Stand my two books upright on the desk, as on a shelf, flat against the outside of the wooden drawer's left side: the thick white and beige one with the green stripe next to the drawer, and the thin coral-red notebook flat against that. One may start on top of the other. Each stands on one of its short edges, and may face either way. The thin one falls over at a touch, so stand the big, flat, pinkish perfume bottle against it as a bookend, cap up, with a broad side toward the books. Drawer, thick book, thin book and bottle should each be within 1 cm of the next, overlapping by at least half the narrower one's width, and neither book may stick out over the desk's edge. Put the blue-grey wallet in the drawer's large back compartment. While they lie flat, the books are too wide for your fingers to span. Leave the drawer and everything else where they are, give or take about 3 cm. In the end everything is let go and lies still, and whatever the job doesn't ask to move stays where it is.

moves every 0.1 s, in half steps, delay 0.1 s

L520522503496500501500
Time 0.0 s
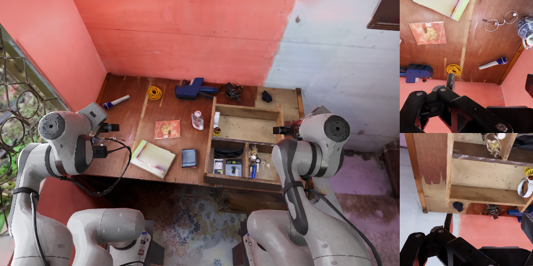C561 R588710371500587549400499500088e571666220 L407707373499587550400499500088e419668222

L540546505492500499500
L552558509492498499500
L531534508
L530534504496498501500
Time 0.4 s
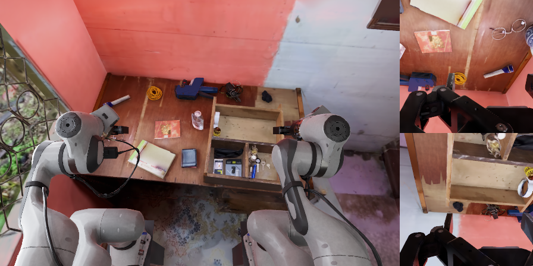C561 R588710371500587549400499500088e571666220 L415716374499589546400499500088e418665224

L539544504492500499500
L550558508490500499500
L533536509
L532534506494498498500
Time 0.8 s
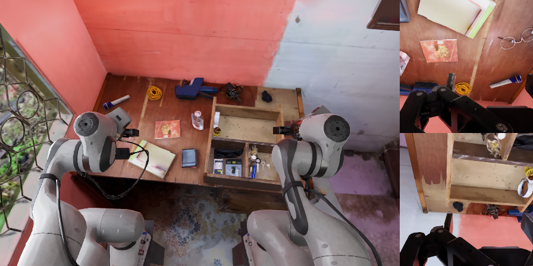C561 R588710371500587549400499500088e571666220 L423725375499591541400499500088e418661229

L539544504492498499500
L550558508491500501500
L533536509
L532534504494498498500
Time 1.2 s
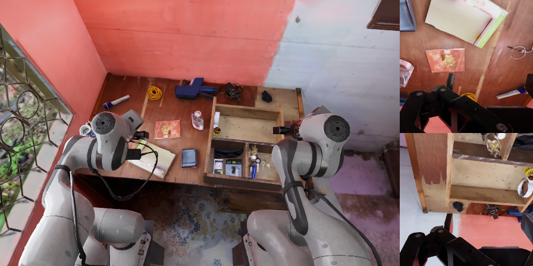C561 R588710371500587549400499500088e571666220 L431734376499593536400499499088e418655235

L539542504492498497500
L552558509490500499500
L533536509
L532534506494498500500
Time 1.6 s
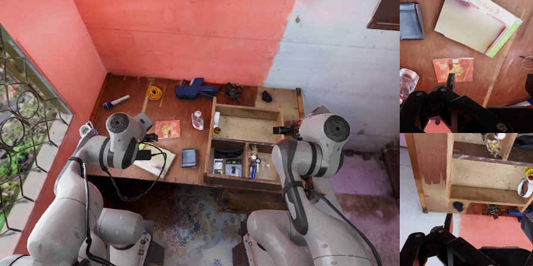C561 R588710371500587549400499500088e571666220 L439744377499595531400500499088e419650244

L539540504494498500500
L552556509492500499500
L533536509
L530534506494498500500
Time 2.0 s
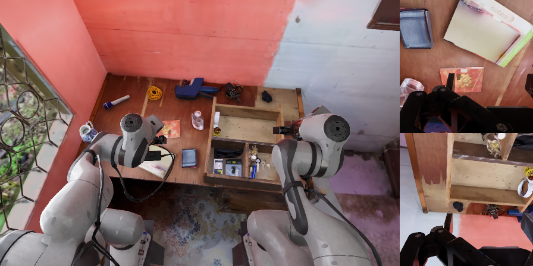C561 R588710371500587549400499500088e571666220 L447752378499597526400500499088e421645255

L539542504492498499500
L554558510490500499500
L534536511
L532532506494498500500
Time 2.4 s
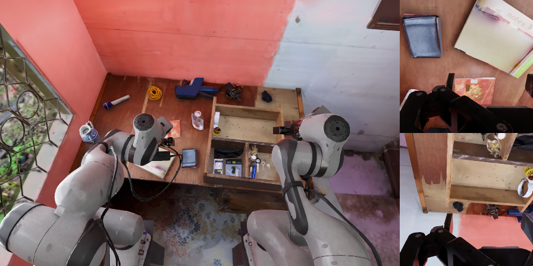C561 R588710371500587549400499500088e571666220 L455762379500598521400500498088e424641268

L539540503492498499500
L552558507490498499500
L532538511
L527534507496500501500
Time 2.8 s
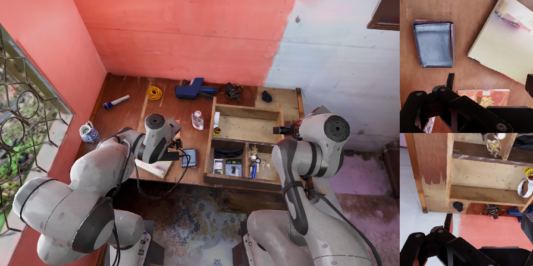C561 R588710371500587549400499500088e571666220 L463771379500599515400501497088e427640281

L536542506493500502500
L552558509489500501500
L534538511
L528532510496498501500
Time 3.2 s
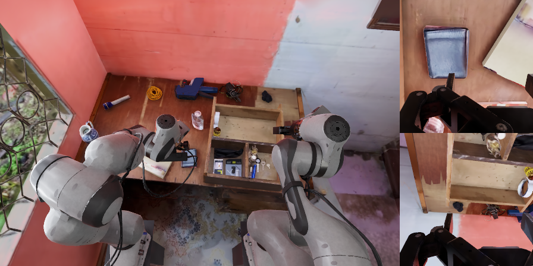C561 R588710371500587549400499500088e571666220 L471780380500600509400500497088e430640295

L537540504494498500500
L548556508492500499500
L532540511494500498500
L523528508496498501500
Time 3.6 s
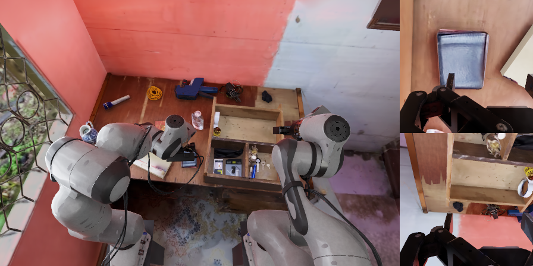C561 R588710371500587549400499500088e571666220 L478789381500600505400501497088e432643307

L522522503
L527528503496500501500
L519524506
L513516506498500499500
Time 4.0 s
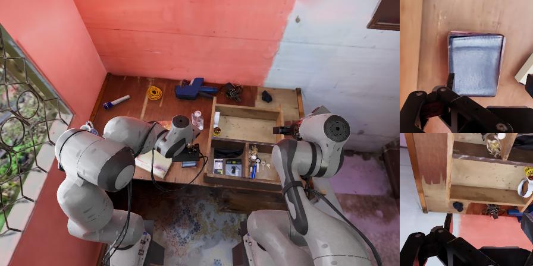C561 R588710371500587549400499500088e571666220 L483793381500600502400500496088e433646314

L511514504
L510512501498500499500
L509512503
L509512503497498501500
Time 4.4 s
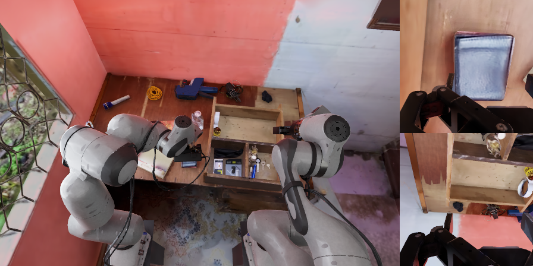C561 R588710371500587549400499500088e571666220 L485795382501600501400501496088e434647317

L511512504
L508510503
L501504503
hold
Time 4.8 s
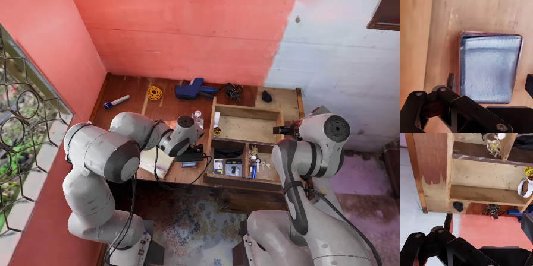C561 R588710371500587549400499500088e571666220 L486797382500600500400500495088e435649320

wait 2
L498508499498504499500
L499518497498508499500
L498530499500506500500
L499534502
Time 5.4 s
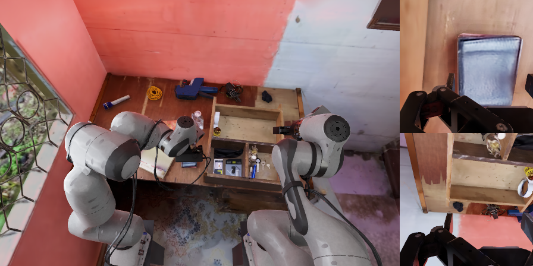C561 R588710371500587549400499500088e571666220 L486800382500600500400500499088e435650322

L502534501
L502532501
L501522503
L501516503
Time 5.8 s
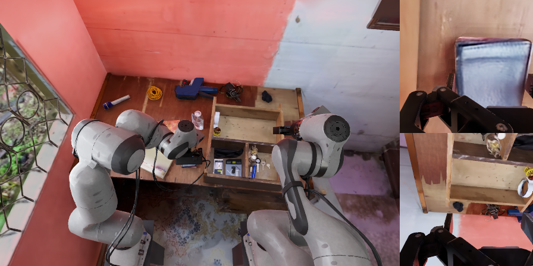C561 R588710371500587549400499500088e571666220 L486807382500600500400500499088e437653326

L501506503500500500478
L502502501500500500478
L502500501501500498481
L500502500500500500486
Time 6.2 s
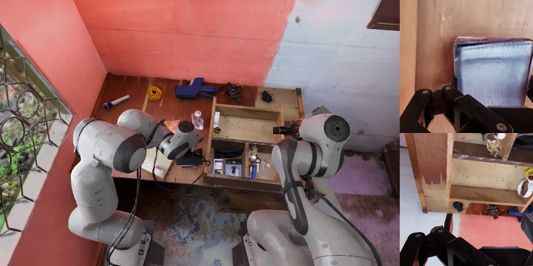C561 R588710371500587549400499500088e571666220 L486807382500600500400500499080e437653327

L500502500498500499486
L500502500498500499486
hold
hold
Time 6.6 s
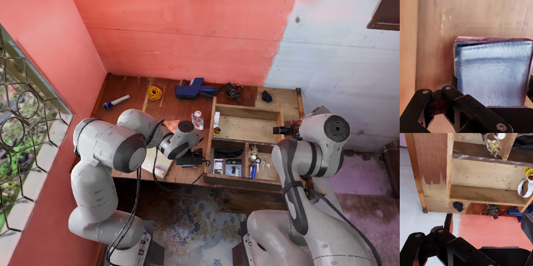C561 R588710371500587549400499500088e571666220 L486807382500600500400500499080e436653326

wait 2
L500452500
L500404500
L497418497
L497472491
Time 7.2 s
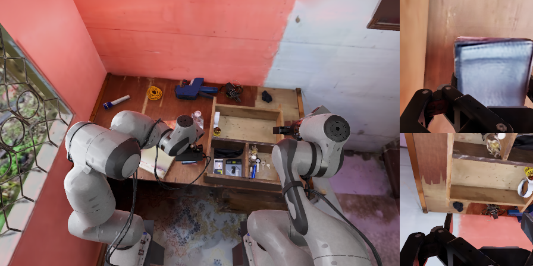C561 R588710371500587549400499500088e571666220 L486793382500600500400500499080e435649321

L501518496
L498506506
L499492504
L500494500
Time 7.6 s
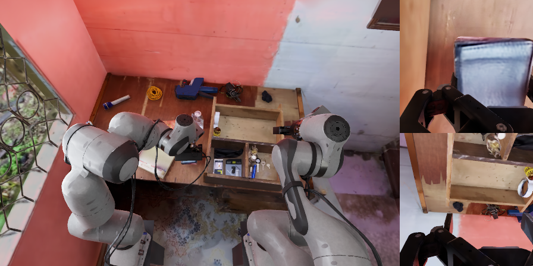C561 R588710371500587549400499500088e571666220 L486795382500600499400500499080e434648319

hold
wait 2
L508460526502502501490
L518422553502504501490
L540406564498506499490
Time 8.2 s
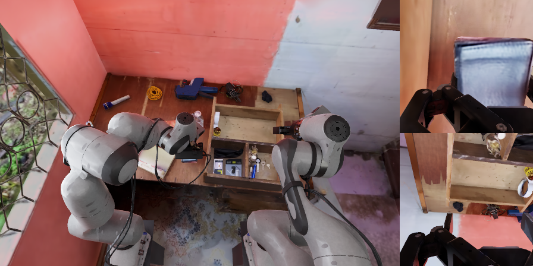C561 R588710371500587549400499500088e571666220 L488788388500600501400500500080e434647317

L557422557496506499490
L565454545
L560466535497504501490
L558474530
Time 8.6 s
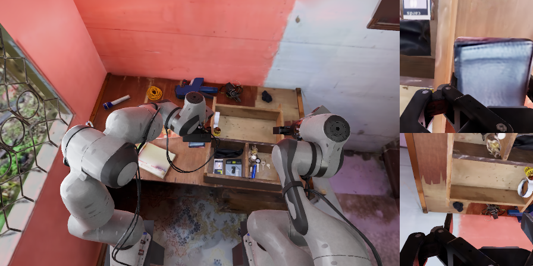C561 R588710371500587549400499500088e571666220 L499775397500600500400500504080e435648317

L537482521
L542486520500502500490
L552486522
L570480530500504500490
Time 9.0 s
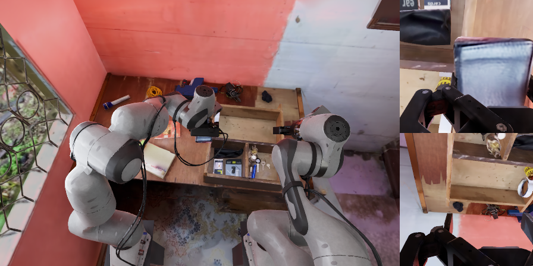C561 R588710371500587549400499500088e571666220 L509771402501600501400501505080e438650322

L544488521
L544494521
L554496520498502499490
L574494525497504501490
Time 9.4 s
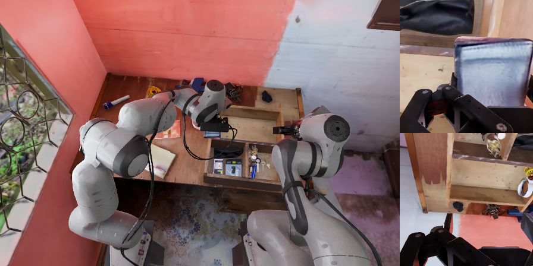C561 R588710371500587549400499500088e571666220 L520768406501600500400501508080e442655327

L548498520
L544502519500502500490
L555504518
L573510522500504500490
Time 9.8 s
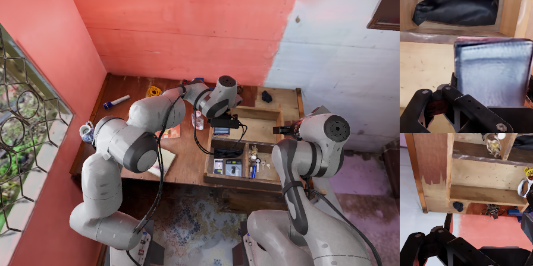C561 R588710371500587549400499500088e571666220 L531768410501600500400501509080e447661333

L549508518
L542514518
L551520519500502500490
L570532519499504502490
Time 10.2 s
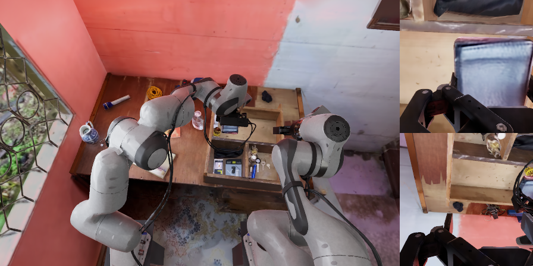C561 R588710371500587549400499500088e571666220 L542771413501600500401501511080e454669337

L548524514
L531528515500502500490
L529542514
L544564515500504500490
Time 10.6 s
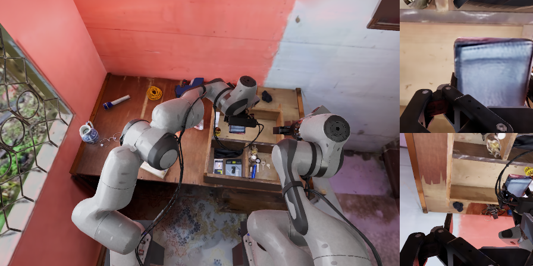C561 R588710371500587549400499500088e571666220 L550778415500600500401500513080e461679341

L534546511
L512540508
L496550505
L499570502
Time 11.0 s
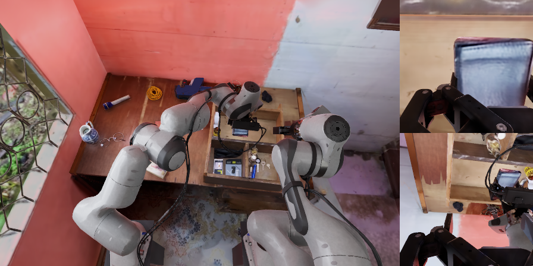C561 R588710371500587549400499500088e571666220 L554788417499600500401499514080e466687343

L506550500
L504530501
L501526503
L500536500
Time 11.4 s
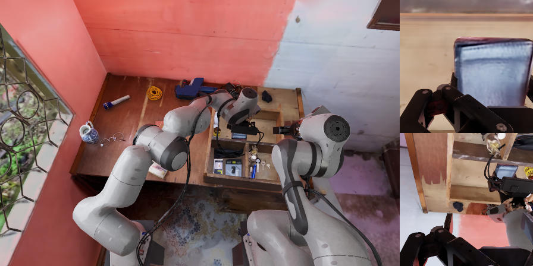C561 R588710371500587549400499500088e571666220 L554797417499600500401499514080e467691345

L504532501
L504520501
L503516503
L503518503
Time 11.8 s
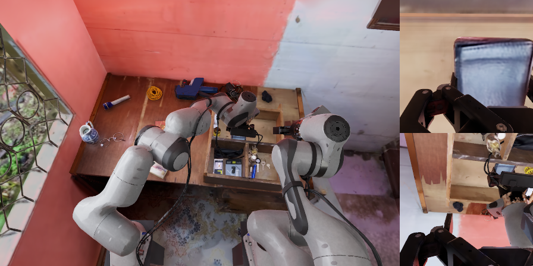C561 R588710371500587549400499500088e571666220 L554802417500600500401500514080e467694345

L501518503
L502516501
L504516501
L504510501
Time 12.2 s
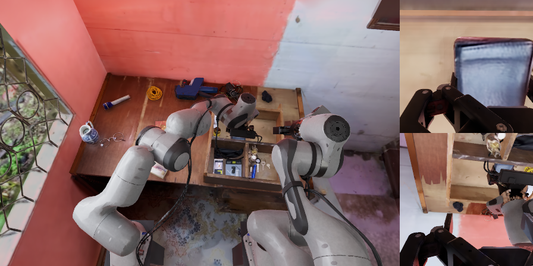C561 R588710371500587549400499500088e571666220 L554805417500600500401500514080e468696346

L504506501
hold
hold
hold
L502502501498500499514
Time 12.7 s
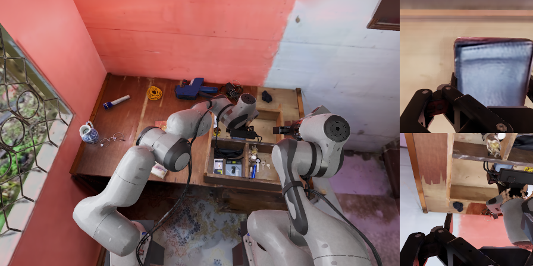C561 R588710371500587549400499500088e571666220 L554805417500600500401500514080e468696346

L500502500498500499508
L500502500500500500508
hold
hold
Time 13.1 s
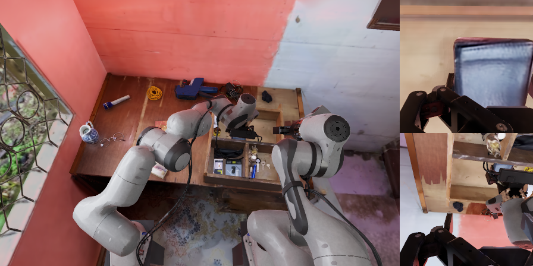C561 R588710371500587549400499500088e571666220 L555806417500600500401500514088e468697346

hold
hold
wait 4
L500456500
L500410500
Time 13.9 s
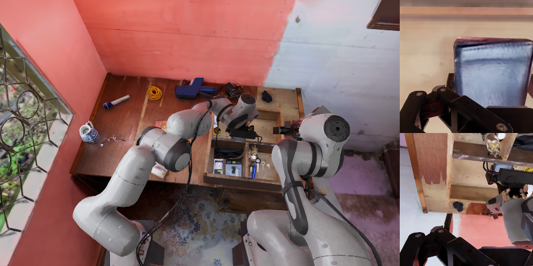C561 R588710371500587549400499500088e571666220 L555804417500600500401500514088e467693345

L468394494498504499500
L439416488498508499500
L418442487498508499500
L420438488499508497500
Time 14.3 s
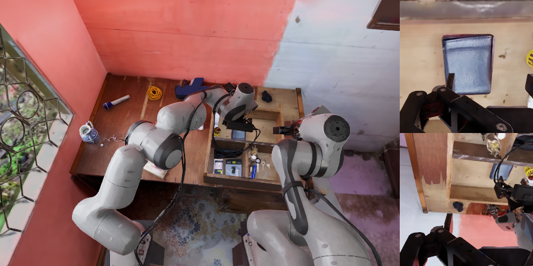C561 R588710371500587549400499500088e571666220 L544784417499600500402499518088e460679341

L431448485499508497500
L436464489499506497500
L442476489498506499500
L441480489500506500500
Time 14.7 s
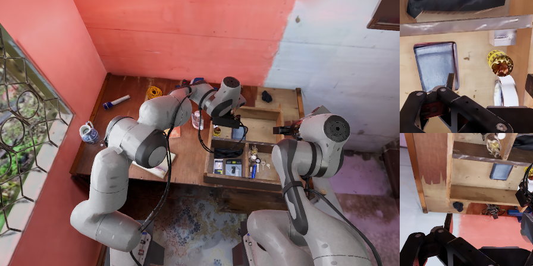C561 R588710371500587549400499500088e571666220 L529775415500600499403500522088e449665336

L436482489501506498500
L434488489501506498500
L434496490499506497500
L436502489
